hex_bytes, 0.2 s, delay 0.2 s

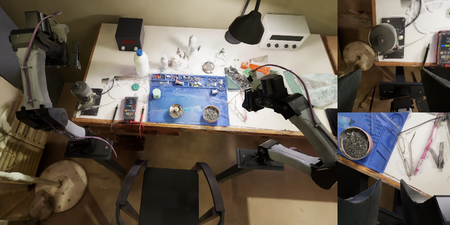R 363 797 418, -26 78 57, 93 4 36, 28. L -420 678 536, 1 88 48, 100 1 -4, 87. Camera 984, 1 91 42, 100 -1 0

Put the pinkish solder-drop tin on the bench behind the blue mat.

76E6D089D86586776AB1C800800800800800800000
